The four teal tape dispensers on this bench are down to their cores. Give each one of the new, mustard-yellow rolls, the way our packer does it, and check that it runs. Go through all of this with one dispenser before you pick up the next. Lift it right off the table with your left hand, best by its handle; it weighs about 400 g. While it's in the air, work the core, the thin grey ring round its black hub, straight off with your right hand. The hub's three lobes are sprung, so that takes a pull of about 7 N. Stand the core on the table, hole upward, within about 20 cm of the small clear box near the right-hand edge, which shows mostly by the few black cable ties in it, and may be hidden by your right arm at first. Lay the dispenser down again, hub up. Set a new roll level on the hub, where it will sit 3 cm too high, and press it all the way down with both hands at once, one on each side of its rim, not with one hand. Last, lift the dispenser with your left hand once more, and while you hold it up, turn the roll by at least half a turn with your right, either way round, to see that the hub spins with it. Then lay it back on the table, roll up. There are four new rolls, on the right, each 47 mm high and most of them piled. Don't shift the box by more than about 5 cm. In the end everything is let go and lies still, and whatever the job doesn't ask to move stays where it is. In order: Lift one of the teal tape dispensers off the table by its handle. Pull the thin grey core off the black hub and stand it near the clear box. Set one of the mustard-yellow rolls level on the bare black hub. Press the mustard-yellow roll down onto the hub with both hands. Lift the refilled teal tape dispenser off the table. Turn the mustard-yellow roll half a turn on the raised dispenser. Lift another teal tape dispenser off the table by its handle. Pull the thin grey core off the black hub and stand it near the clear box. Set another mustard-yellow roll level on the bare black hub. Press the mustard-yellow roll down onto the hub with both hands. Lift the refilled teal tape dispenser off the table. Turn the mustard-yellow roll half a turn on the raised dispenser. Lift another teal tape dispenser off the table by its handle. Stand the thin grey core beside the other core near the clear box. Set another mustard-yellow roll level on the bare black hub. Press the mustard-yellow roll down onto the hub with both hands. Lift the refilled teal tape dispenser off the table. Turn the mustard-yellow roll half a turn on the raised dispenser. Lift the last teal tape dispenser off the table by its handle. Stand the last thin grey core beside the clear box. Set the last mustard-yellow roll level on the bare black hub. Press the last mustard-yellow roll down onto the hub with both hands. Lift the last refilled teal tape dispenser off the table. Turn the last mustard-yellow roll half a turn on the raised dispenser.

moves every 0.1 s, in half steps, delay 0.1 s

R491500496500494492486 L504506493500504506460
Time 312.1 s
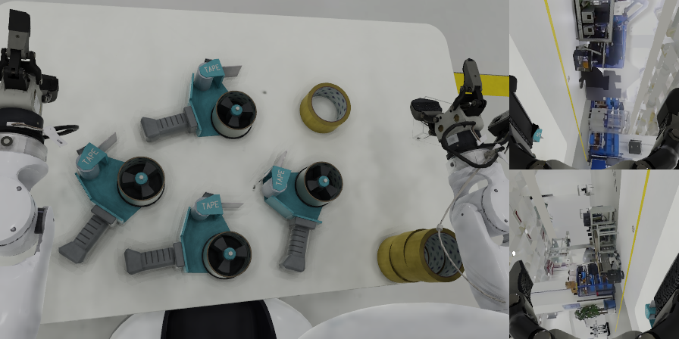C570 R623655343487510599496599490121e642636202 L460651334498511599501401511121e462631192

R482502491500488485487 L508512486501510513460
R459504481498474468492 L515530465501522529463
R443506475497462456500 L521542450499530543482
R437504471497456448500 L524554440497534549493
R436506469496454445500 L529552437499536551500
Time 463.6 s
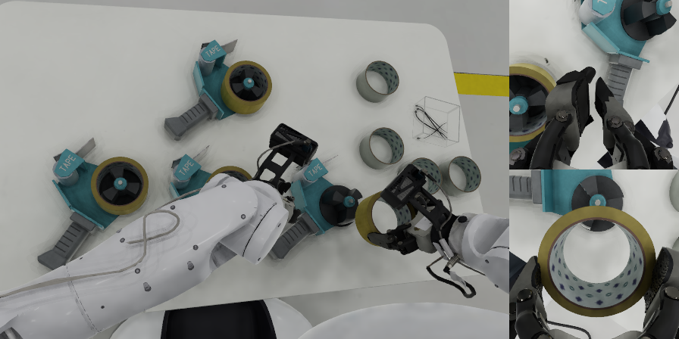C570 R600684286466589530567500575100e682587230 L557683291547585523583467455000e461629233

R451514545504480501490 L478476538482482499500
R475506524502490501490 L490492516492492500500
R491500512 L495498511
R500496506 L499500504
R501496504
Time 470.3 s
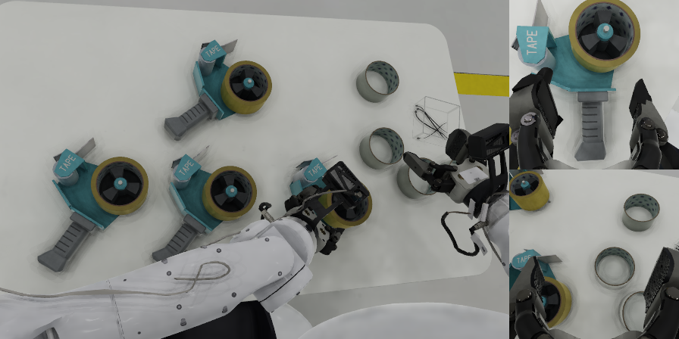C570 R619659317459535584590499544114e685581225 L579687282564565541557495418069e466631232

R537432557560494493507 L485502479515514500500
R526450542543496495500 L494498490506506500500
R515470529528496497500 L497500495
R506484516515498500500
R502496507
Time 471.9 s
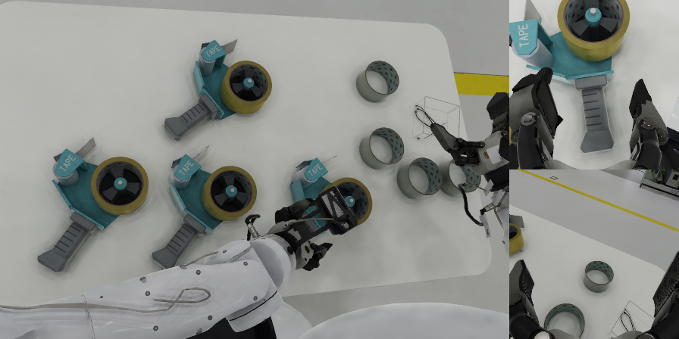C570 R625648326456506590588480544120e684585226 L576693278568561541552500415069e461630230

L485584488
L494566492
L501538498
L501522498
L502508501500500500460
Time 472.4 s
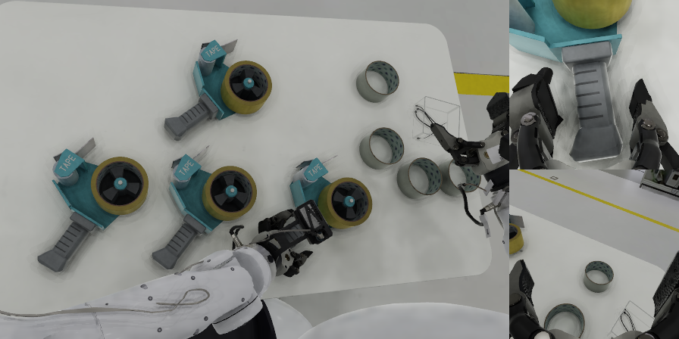C570 R625648326456506590588480544120e684585226 L574706276567562541552500415069e463632227

L500504500500500500460
L501502498500500500460
L499504498500500500463
L499506498499500502465
L499506498499500502465
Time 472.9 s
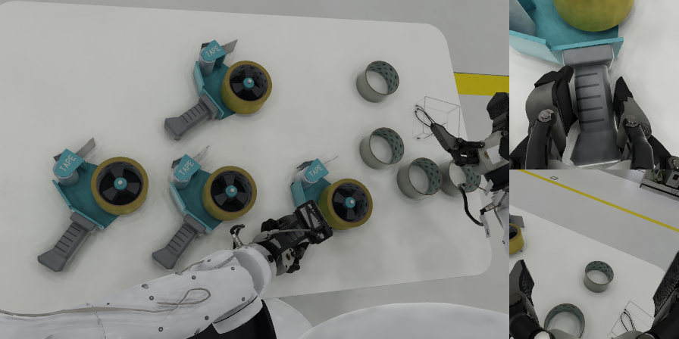C570 R625648326456506590588480544120e684585226 L574706276568561541552500415036e464632227

L497506497498500501465
L497506497
L499504498
L498504499
L498504499
L496496499
L496486499
L498462499
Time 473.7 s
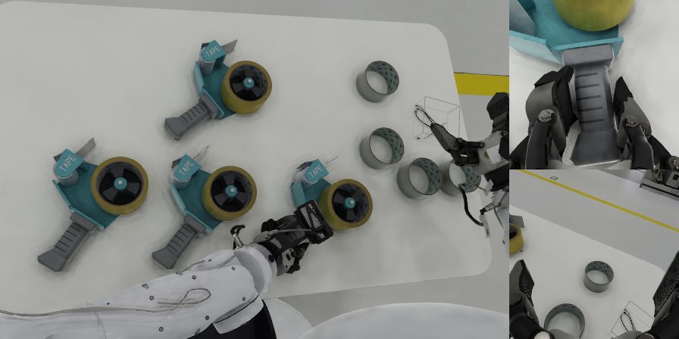C570 R625648326456506590588480544120e684585226 L573706276567563540552500415036e462631228

L503438505502500499490
R498500499 L495418526516502502490
L484406543525504509490
R474506497 L460406564536508520490
R450510493 L449404577549512525490
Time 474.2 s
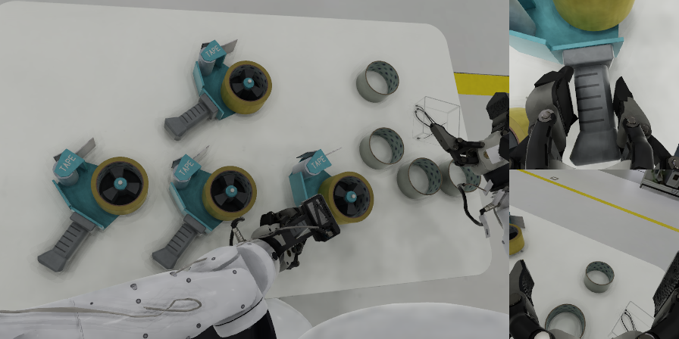C570 R624648326457506590588480543120e683586227 L567692281560565547548517414036e456626231

R439510488 L440404588554512529490
R445512488 L440404586554512531490
R469510492 L461404585552512530490
R487506495 L482406584552512530490
R499504498 L526406583554512531490e531496547
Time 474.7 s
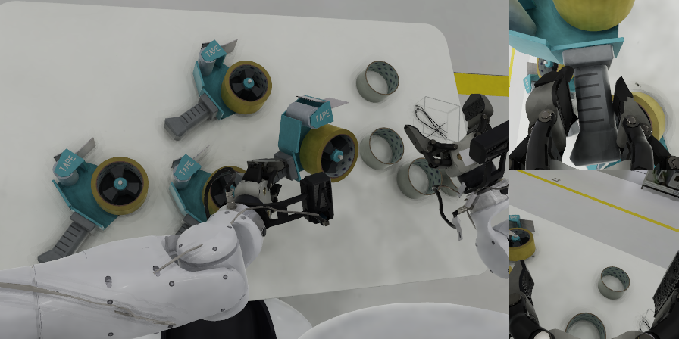C570 R614649325456505590588481544120e682591228 L552672302547555569525567430036e451617241

R501504498 L561408584554512531490e559510559
R501504498 L584408582552514530490
R501504498 L583410586552514532490
R501504498 L582412582550514530490
L577416576549512527490
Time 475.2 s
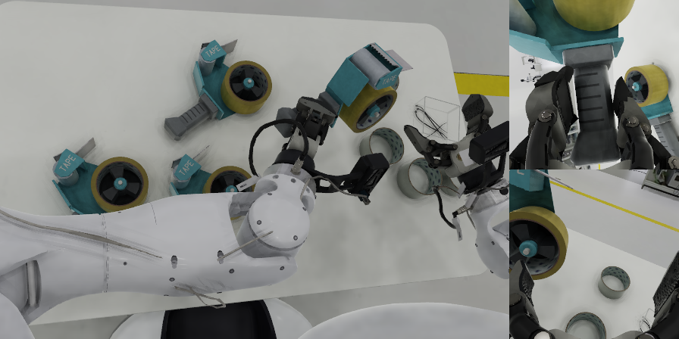C570 R613649325456505590588480544120e682591228 L568653323541534585492594466036e464616255

L556436554536508520490
L538454535522506510490
L520472518512502503490
L510480509
L508484502
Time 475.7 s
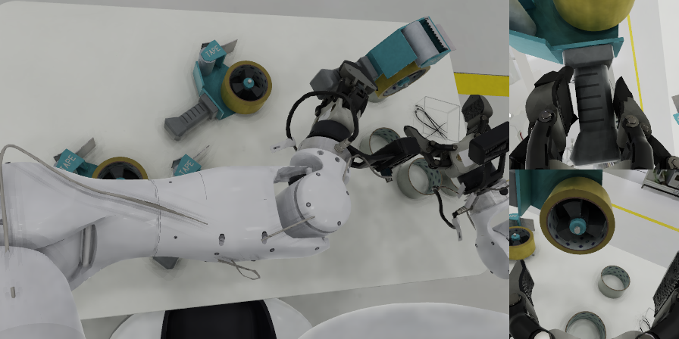C570 R614649325456505590588480544120e682591228 L576646331541524588480597483036e474614263

L506484502
L508484502
L508484502
L506486502
L504490501
L502494501
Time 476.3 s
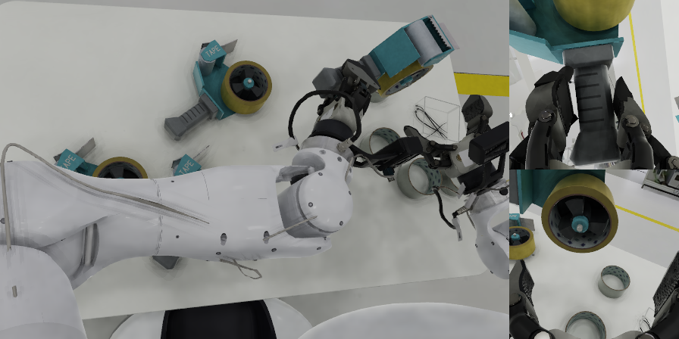C570 R614649325456505590588480544120e682591229 L576645331541522588480597484036e474613263

hold
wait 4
R490500506
R483502510
R468500527499498502500
R456502540499498504500
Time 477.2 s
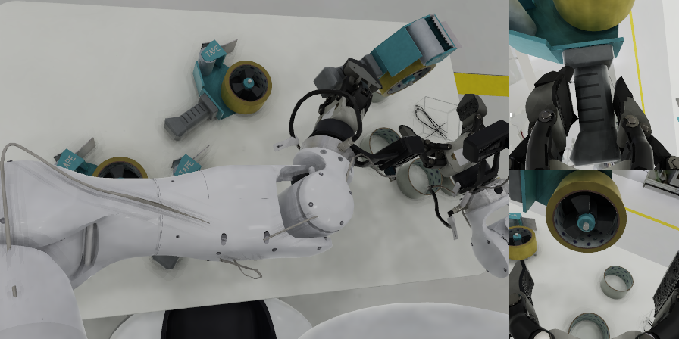C570 R610651327456507589587481545120e681594230 L577644331541522588481597485036e474613263

R456496550
R459496553
R471494546
R481492534
R492494521502500501460
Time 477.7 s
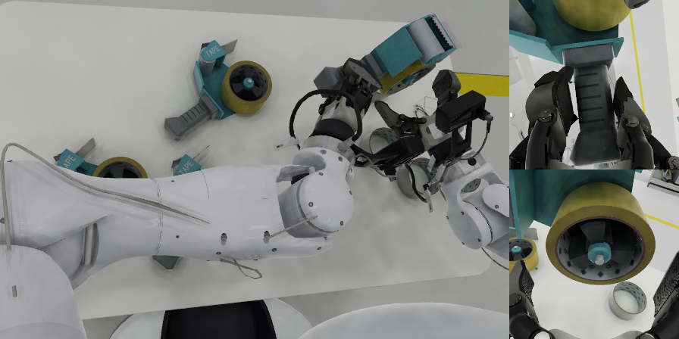C570 R602652337455507589587482545120e677601235 L577644331541522588481597485036e474613263

R497494510502500501460
R501494504502500501460
R499494502501500502460
R499496502502500501460
R498496501502500501460
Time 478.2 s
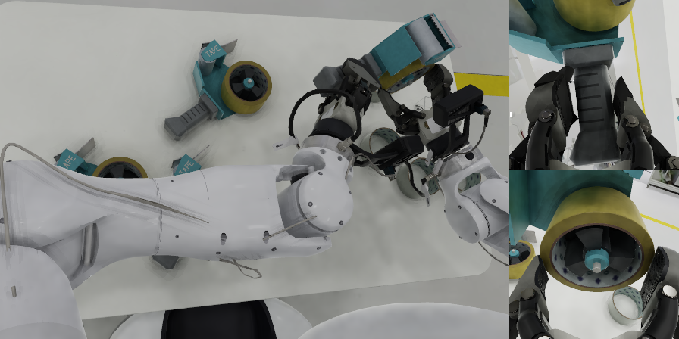C570 R602652338455506589587482545094e676602236 L576644331541522589481597485036e474613263

R499496502490502524490
R499496502477504548490
R499498502466504567490
R500498500458506582490
R502498501456506588490
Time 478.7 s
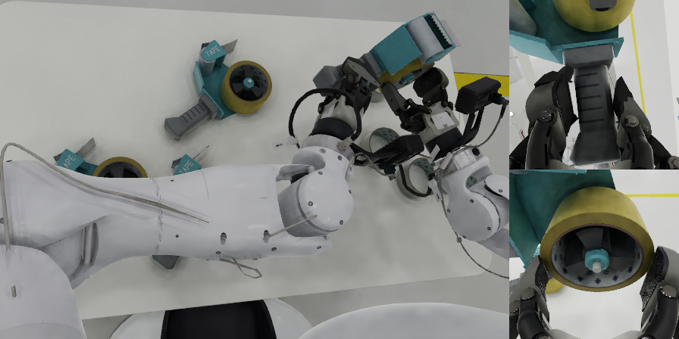C570 R601651338455506589584537540094e676603235 L576644331541522589481597485036e474613263

R504498501456506588490
R503500503457506586490
R503500503457506586490
R505502503457508586490
R506502502455508585490
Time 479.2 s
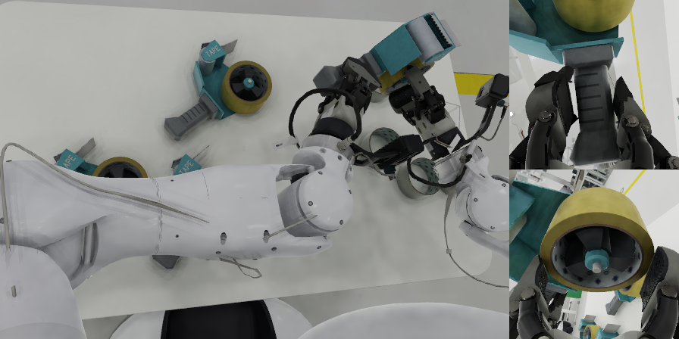C570 R600651338454505589524597507094e675605233 L576644331541522589481597485036e474613263

R506504502455506585490
R506504502455506585490
R506504502455506585490
R506504502455506585490
R506506502455506585490
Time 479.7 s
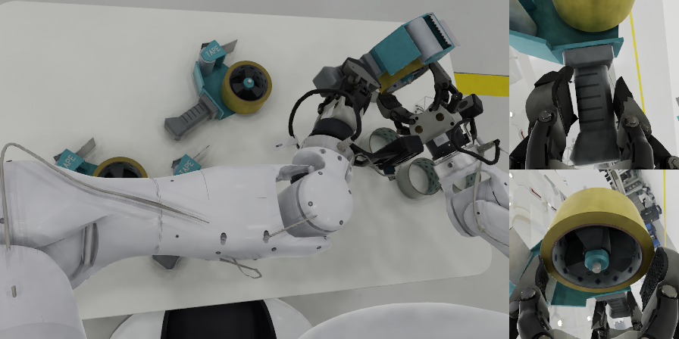C570 R601650338454505588446577468094e675607231 L576644331541522589481597485036e474613263

R506506502454506587490
R506506502454508587490
R504508501454508587490
R504506499464506567490
R502506499473504549490
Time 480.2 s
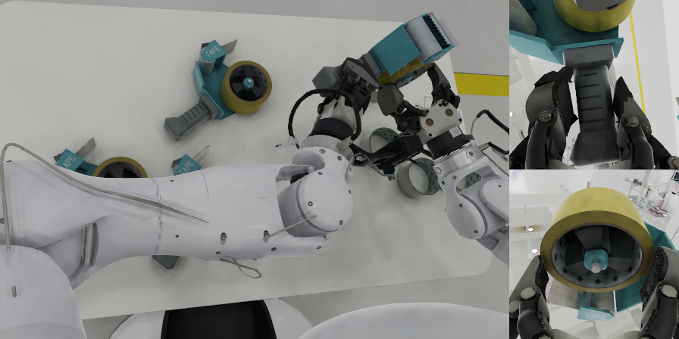C570 R601650339455504589411502454094e673611227 L576645331541522589481597484036e474613263

R502506499485502527522
R502506499493500511522
R502506499497500505518
L492502506
L490504506
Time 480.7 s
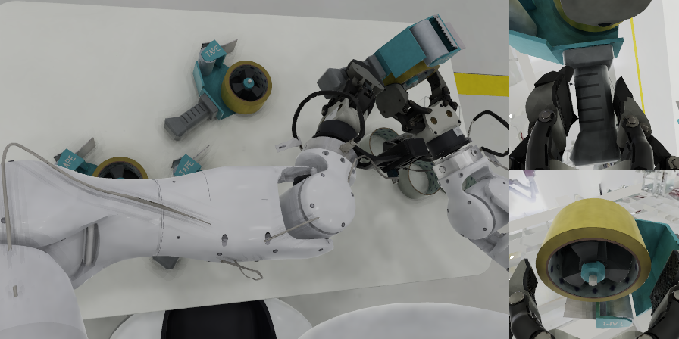C570 R601651338455504589411486456114e673612226 L578644330542522588481597485036e474613263

L492504506
L495504505
L497502503
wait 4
R504500491
R511498480
